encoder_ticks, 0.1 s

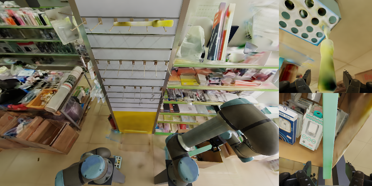R joints 14 -53 117 -126 -91 -182, 221 -620 1027, -14 45 -88, -95 -30 0, 70. L joints 113 64 27 -47 85 -185, 205 539 293, 61 37 -70, -51 86 0, 66. Camera -85 6 2110, 67 1 -74, 3 -100 0
2211,1448,3374,613,1010,-25,70,3337,2775,2358,1514,3013,-53,66

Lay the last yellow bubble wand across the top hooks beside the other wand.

2211,1448,3374,613,1010,-25,70,3339,2777,2352,1518,3015,-51,66
